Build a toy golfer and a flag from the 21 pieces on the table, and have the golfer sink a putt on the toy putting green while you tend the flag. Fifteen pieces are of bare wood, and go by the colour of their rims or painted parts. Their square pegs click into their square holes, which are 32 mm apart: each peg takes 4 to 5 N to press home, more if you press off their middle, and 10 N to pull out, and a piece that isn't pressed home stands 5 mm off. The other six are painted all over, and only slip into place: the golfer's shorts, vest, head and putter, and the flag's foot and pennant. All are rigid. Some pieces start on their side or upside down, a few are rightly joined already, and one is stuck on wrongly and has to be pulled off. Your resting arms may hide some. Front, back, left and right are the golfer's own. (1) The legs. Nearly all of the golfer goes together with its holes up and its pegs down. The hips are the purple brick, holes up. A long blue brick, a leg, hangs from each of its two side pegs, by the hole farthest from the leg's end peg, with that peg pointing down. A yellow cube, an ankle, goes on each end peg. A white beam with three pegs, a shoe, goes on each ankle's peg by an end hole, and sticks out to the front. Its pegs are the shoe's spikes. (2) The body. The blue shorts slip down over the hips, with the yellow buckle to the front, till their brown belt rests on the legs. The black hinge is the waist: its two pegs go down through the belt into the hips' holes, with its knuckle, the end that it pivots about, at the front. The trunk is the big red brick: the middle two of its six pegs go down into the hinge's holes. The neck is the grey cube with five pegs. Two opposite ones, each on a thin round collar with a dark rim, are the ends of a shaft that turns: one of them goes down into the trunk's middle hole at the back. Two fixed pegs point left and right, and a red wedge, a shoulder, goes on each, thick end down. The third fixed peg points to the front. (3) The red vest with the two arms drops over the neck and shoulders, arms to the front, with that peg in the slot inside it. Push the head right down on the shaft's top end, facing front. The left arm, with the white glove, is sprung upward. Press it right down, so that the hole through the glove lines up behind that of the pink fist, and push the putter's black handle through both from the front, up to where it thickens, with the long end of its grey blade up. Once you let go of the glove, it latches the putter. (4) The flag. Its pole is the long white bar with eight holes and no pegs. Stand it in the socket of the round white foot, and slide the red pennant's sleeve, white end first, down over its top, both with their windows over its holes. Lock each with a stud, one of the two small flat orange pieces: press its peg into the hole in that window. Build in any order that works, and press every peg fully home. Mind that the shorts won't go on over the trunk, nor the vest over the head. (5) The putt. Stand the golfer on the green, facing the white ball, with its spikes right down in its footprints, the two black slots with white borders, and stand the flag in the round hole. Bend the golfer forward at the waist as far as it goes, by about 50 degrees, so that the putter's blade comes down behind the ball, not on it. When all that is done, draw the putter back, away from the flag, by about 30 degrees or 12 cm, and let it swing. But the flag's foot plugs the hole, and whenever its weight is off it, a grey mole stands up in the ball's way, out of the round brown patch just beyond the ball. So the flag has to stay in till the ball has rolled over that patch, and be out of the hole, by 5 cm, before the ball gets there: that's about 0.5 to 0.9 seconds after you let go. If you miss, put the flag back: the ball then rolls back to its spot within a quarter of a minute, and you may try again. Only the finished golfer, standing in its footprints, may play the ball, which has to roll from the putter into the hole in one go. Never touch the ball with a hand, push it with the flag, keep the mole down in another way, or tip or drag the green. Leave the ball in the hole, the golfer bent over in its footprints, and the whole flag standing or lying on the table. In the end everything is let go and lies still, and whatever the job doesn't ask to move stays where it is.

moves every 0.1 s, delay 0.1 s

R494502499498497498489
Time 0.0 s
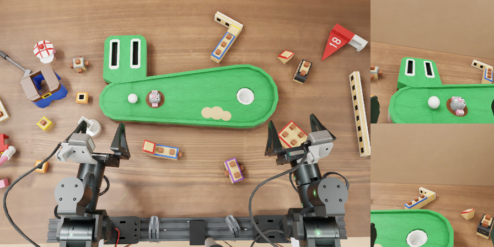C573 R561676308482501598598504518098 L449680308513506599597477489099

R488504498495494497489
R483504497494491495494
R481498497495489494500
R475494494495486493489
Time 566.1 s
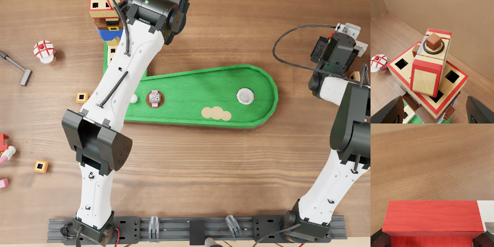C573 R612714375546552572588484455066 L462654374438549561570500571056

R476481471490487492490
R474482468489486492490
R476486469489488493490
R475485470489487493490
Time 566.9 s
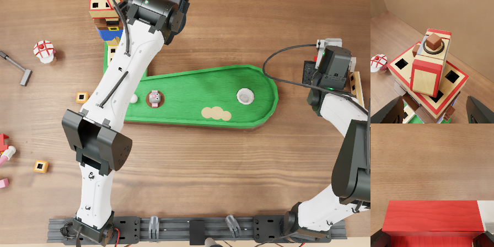C573 R599708356536567564593467482066 L462654374438549561570500571056

R478491468489488493490
R478489468489488492490
R479490464488488492490
R481492467490489492490
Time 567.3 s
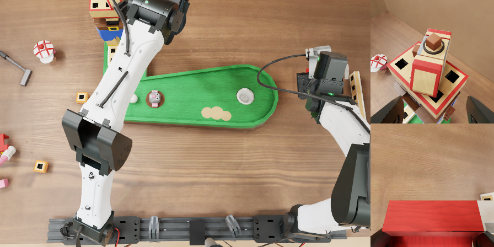C573 R592706345532576557592462499066 L462654374438549561570500571056

R482491468490489492490
R480493464487489491490
R483494467489490492490
R482490469490489492490
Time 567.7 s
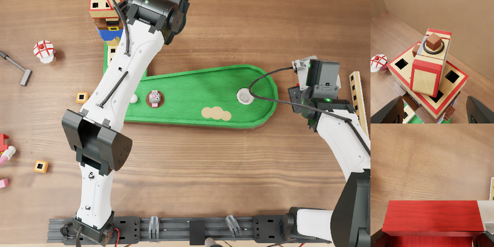C573 R586704336529581550590459514066 L462654374438549561570500571056

R481490465489488491490
R484490472491490492490
R483486475493489492490
R482486472491489492490
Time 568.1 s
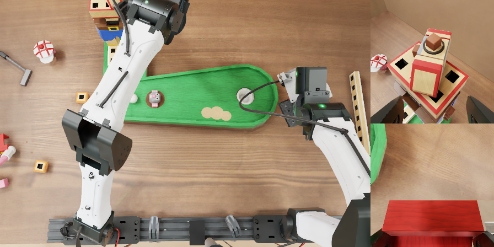C573 R578703324528588539585459532066 L462654374438549561570500571056

R484483479494490493490
R484482481495491494490
R483484476493490494490
R483487477494491494490
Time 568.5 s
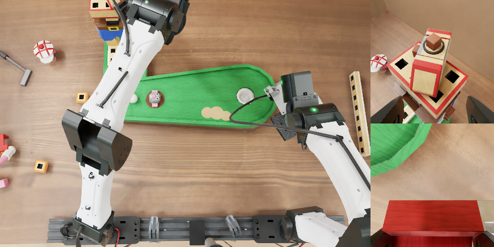C573 R571701314527592528578462549066 L462654374438549561570500571056

R486487482497493495490
R488488484497494495490
R488489483496494495490
R487489483496493496490
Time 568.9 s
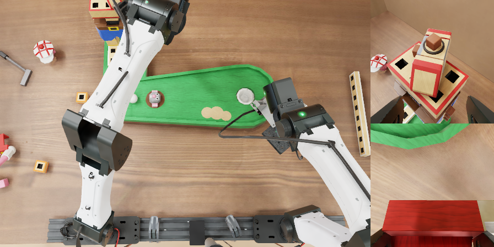C573 R566699307529593521572464559066 L462654374438549561570500571056

R487493485496493496490
R486497485494493496490
R485501485493493496490
R484504485491493496490
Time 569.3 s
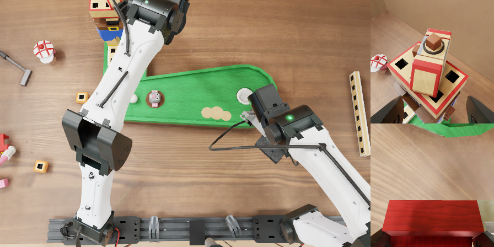C573 R561698300531594514564468570066 L462654374438549561570500571056

R479509482488491495490
R472513480486489495490
R468517479484487495490
R467518479483487495490
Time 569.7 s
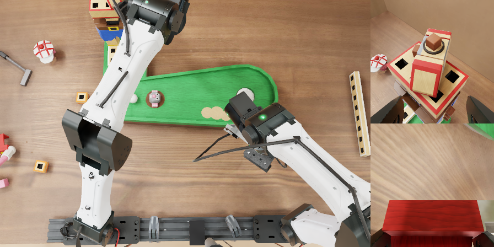C573 R553702294536593503552477582066 L462654374438549561570500571056

R478512486489492497490
R478513486489491497490
R478512485488490497490
R480512486489491497490
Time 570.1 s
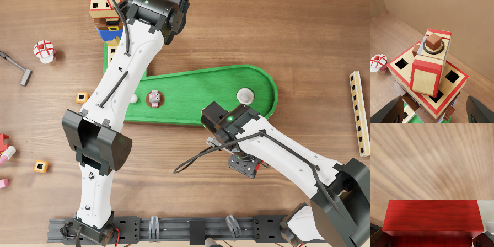C573 R544707289541591494542487590066 L462654374438549561570500571056

R485513487490493498490
R488513489492493498490
R489513489492493498490
R492510491494494499490
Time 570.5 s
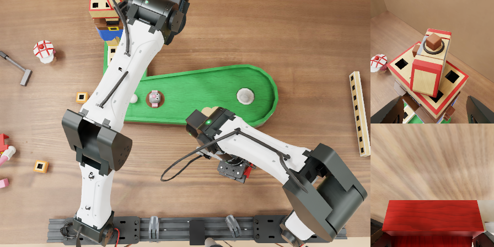C573 R541711286545589488537494593066 L462654374438549561570500571056

R495509494496496500490
R497509496497496500490
R499511496497496500490
R500511495497496499490
